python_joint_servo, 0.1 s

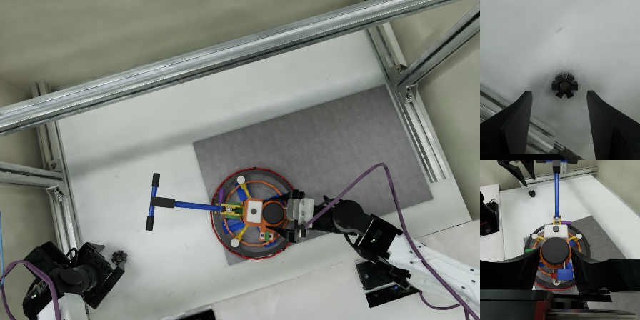R joints 41 72 28 28 -25 -8, 233 -12 151, 38 89 -27, 92 -38 3, 62. L joints 30 86 59 -60 -3 -97, 240 415 84, 3 6 -100, -80 -60 -6, 64. Camera 233 70 956, 18 -5 -98, -28 -96 0
right.servo_j([0.715, 1.265, 0.492, 0.483, -0.438, -0.144])
right.gripper.move(0.062)
left.servo_j([0.516, 1.497, 1.023, -1.048, -0.052, -1.692])
left.gripper.move(0.064)

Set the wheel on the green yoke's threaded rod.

right.gripper.move(0.021)
left.servo_j([0.539, 1.535, 0.984, -1.012, -0.023, -1.669])
